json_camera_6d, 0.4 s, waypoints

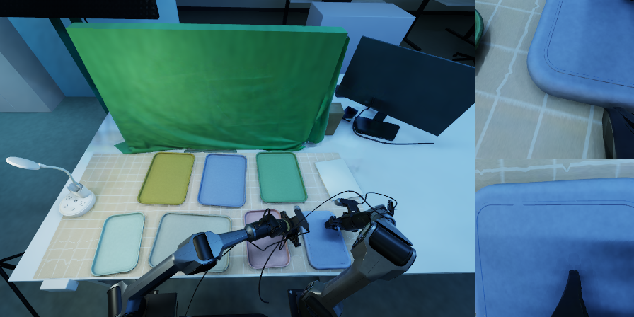R 413 287 864, -28 43 86, 96 16 23, 63. L 257 302 864, 64 30 71, 29 76 -58, 0. Camera 870, 2 -63 -78
{"right": {"position": [0.413, 0.287, 0.864], "rotation": [0.045, -0.890, 0.453, 0.960, 0.164, 0.227], "gripper": 0.063}, "left": {"position": [0.257, 0.302, 0.864], "rotation": [0.709, -0.581, -0.399, 0.293, 0.758, -0.583], "gripper": 0.000}}

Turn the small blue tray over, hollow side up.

{"right": {"position": [0.400, 0.286, 0.863], "rotation": [0.051, -0.885, 0.463, 0.952, 0.184, 0.246], "gripper": 0.063}, "left": {"position": [0.258, 0.303, 0.865], "rotation": [0.714, -0.578, -0.396, 0.291, 0.759, -0.583], "gripper": 0.000}}
